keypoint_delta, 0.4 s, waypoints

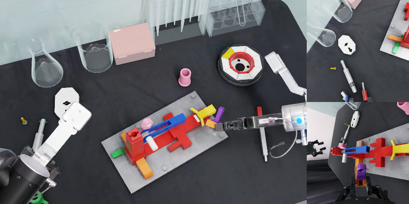R 160 948 396, -91 42 3, 41 85 34, 22. L -238 931 310, -8 88 46, 79 34 -51, 30. Camera 1089, 0 90 44, 100 0 0

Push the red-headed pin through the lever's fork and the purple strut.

R500500500509518507491482493 L461546546507514404504542393
